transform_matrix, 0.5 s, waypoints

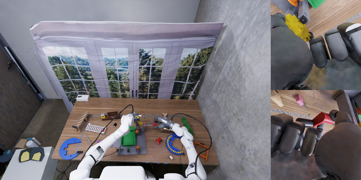R 582 -215 107, -2 50 -87, -100 -3 1, 16, tips -68 -149 224, -68 -174 226, -35 -148 128, -15 -150 123, 1 -156 117. L 572 -59 136, -23 -4 -97, 97 9 -23, 61, tips -63 136 222, -66 211 222, -27 155 120, -5 155 118, 13 161 109. Camera -129 -55 1312, 70 1 -71, 1 -100 -1
right matrix: 0.020 -1.000 -0.018 0.582 -0.868 -0.026 0.495 -0.215 -0.496 0.006 -0.868 0.107; gripper: 0.016; thumb: -0.068 -0.149 0.224; index: -0.068 -0.174 0.226; middle: -0.035 -0.148 0.128; ring: -0.015 -0.150 0.123; little: 0.001 -0.156 0.117
left matrix: -0.093 0.969 -0.228 0.572 0.995 0.086 -0.040 -0.059 -0.019 -0.230 -0.973 0.136; gripper: 0.061; thumb: -0.063 0.136 0.222; index: -0.066 0.211 0.222; middle: -0.027 0.155 0.120; ring: -0.005 0.155 0.118; little: 0.013 0.161 0.109

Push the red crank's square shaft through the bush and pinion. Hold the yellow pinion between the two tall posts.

right matrix: 0.018 -1.000 -0.020 0.581 -0.868 -0.026 0.497 -0.208 -0.497 0.008 -0.868 0.106; gripper: 0.000
left matrix: -0.096 0.968 -0.234 0.572 0.995 0.090 -0.035 -0.057 -0.013 -0.236 -0.972 0.117; gripper: 0.018; index: -0.065 0.210 0.222
